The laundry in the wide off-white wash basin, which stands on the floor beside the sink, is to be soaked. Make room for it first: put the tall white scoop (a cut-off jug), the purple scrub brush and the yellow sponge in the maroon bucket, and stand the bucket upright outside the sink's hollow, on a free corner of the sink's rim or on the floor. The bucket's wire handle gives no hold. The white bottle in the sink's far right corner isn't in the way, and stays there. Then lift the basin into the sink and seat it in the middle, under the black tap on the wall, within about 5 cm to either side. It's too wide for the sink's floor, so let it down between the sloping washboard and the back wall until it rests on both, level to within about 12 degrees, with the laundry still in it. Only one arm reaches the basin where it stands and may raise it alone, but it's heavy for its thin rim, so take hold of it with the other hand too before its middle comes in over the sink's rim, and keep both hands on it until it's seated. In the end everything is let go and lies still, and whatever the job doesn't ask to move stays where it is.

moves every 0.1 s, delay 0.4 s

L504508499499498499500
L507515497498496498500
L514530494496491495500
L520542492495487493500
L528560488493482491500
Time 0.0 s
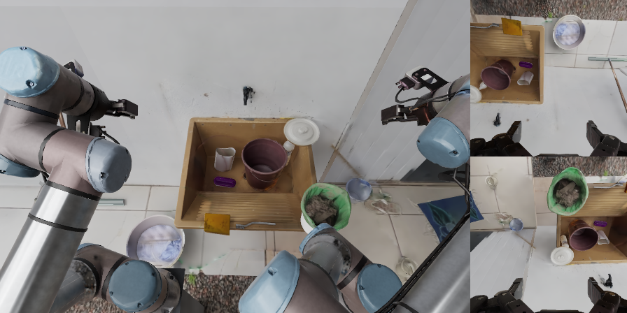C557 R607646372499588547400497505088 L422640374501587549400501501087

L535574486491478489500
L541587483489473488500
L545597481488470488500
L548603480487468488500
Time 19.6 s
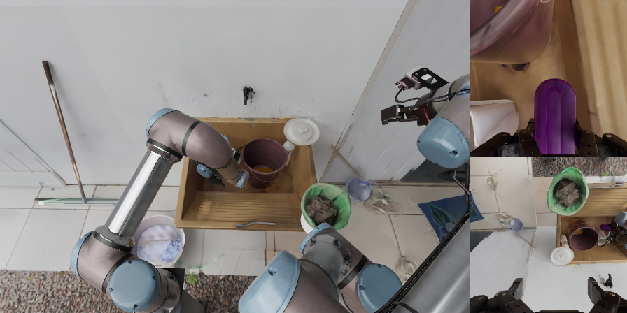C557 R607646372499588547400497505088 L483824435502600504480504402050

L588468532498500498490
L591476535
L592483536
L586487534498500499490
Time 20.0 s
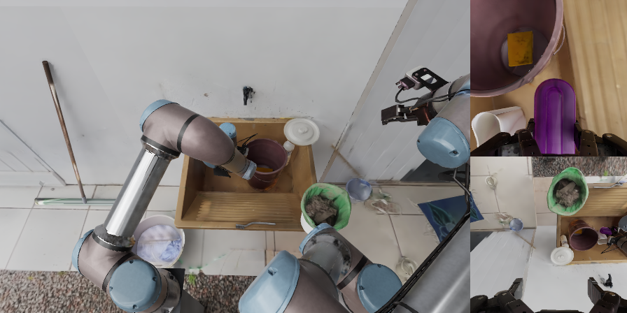C557 R607646372499588547400497505088 L496808437502600502480503402050

L580489532
L568491527
L559492523498500499490
L545494517
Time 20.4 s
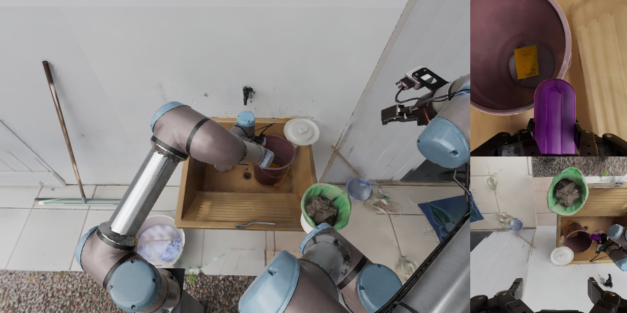C557 R607646372499588547400497505088 L518802446503600501480502402050

L535495513
L523496508
L514498505
L508499502
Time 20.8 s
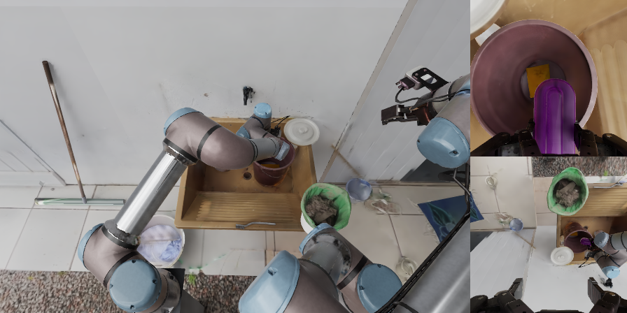C557 R607646372499588547400497505088 L534800453504600500480501402050

L504499501
hold
hold
hold
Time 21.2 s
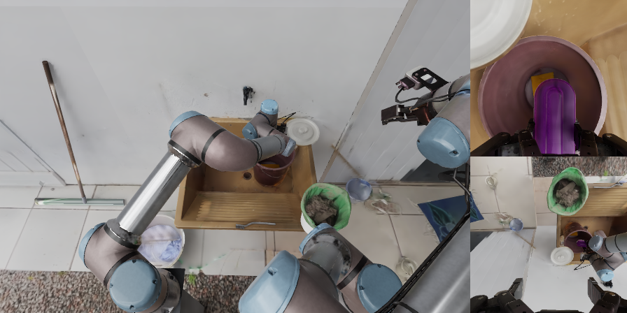C557 R607646372499588547400497505088 L539800456504600500480501402050

hold
hold
L501504499501508500490
L501507499501516500490
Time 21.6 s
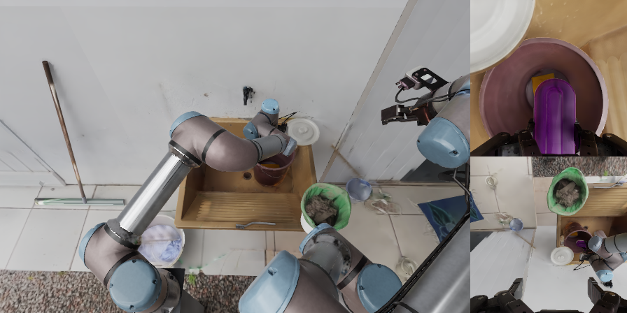C557 R607646372499588547400497505088 L539800456504600499480500402050

L503514499502530499490
L504519499503540499490
L505523499504549499490
L507524499504554499490
L507527499504557499490
L507528499504558499490
L509535501504555499490
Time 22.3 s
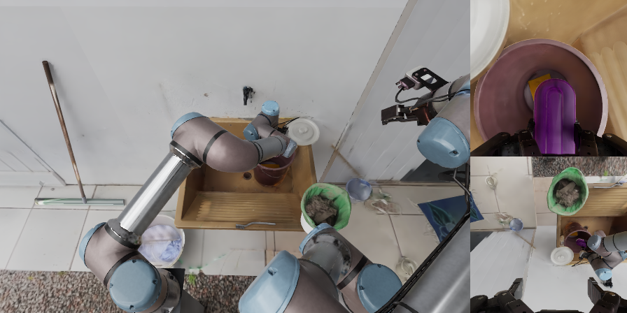C557 R607646372499588547400497505088 L540803455505600500456502410050

L511541501504553499490
L514549503503539499490
L516555504503526499490
L517560506502515499490
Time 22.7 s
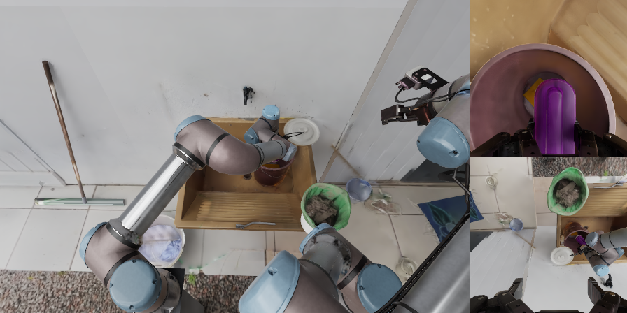C557 R607646372499588547400497505088 L542809455506600500420505441050

L517562506501507500490
L516563506501504500490
L514564506
L511564505
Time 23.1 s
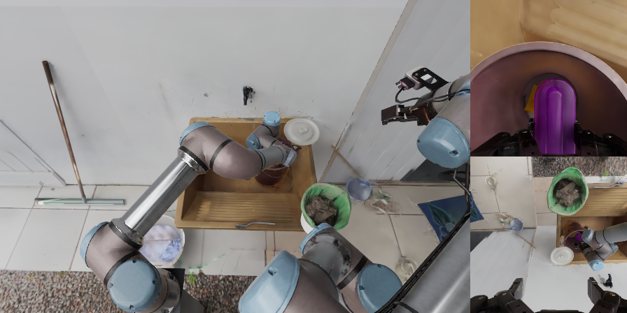C557 R607646372499588547400497505088 L545821456507600501405507468050

L508564504
L505560503
L503557502
L501546501
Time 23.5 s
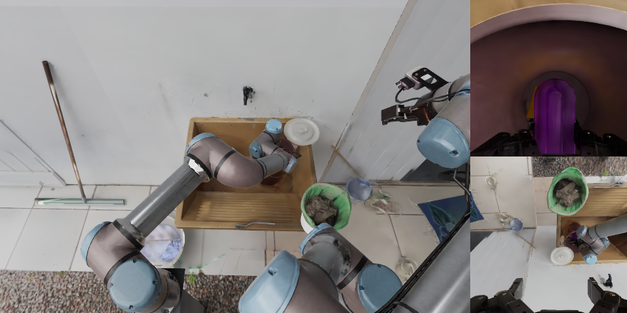C557 R607646372499588547400497505088 L549836457507600501405507471050

L500536501
L500524500500500500518
L500516500500500500518
L500509500500500500518
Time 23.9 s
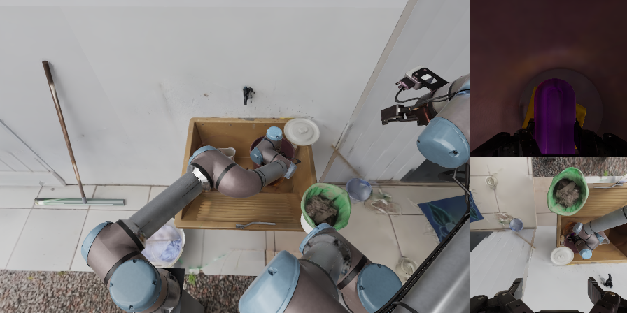C557 R607646372499588547400497505088 L551851458507600501404507471050

L500505500500500500518
L499503500500500500518
L499502500500500500505
hold
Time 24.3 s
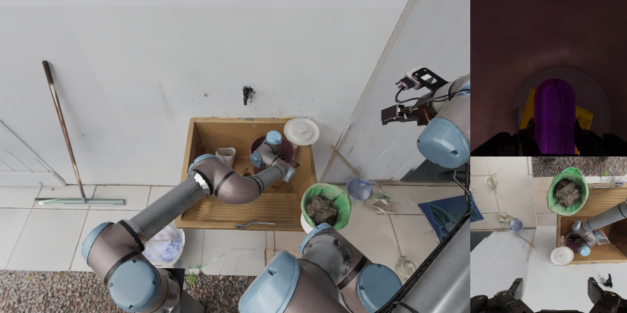C557 R607646372499588547400497505088 L551856458507600501404507471050

hold
hold
hold
hold
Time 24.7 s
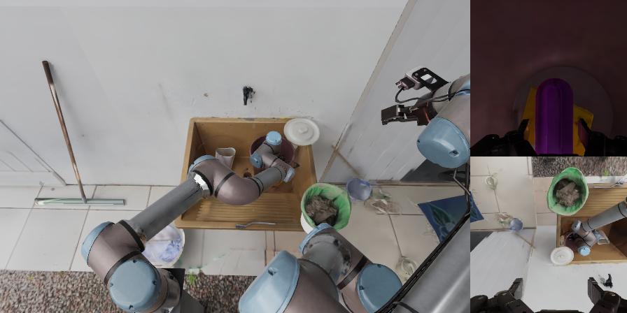C557 R607646372499588547400497505088 L551857458507600501404507471068

L500491500
L499482500
L499466499
L500450501
L498440500
L496434499
L492429497
L488426495
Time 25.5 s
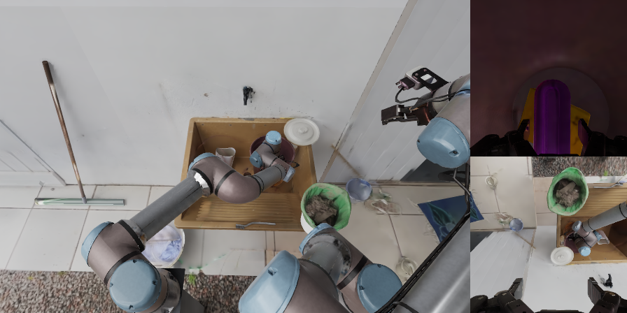C557 R607646372499588547400497505088 L550853458507600501404507471068

L484423494
L481421493
L474420492500497500500
L468420491500493500500
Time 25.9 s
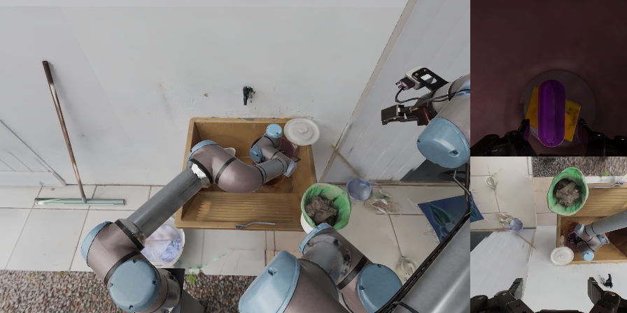C557 R607646372499588547400497505088 L549838457507600501404507471068

L453427494499483500500
L439435497498474501500
L423453505498463501505
L412469512497455502505
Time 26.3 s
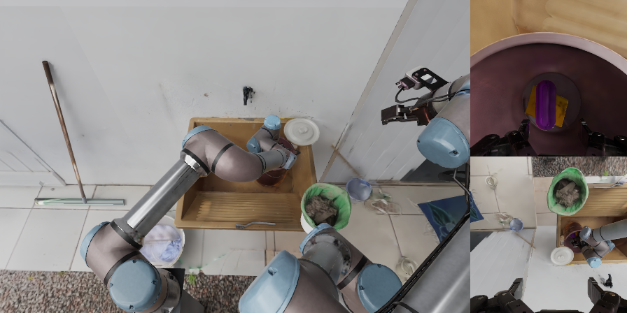C557 R607646372499588547400497505088 L544819455507600501405507470068

L405484518497449502508
L401494522497445502508
L403502525498443503508
L405508527498443503506
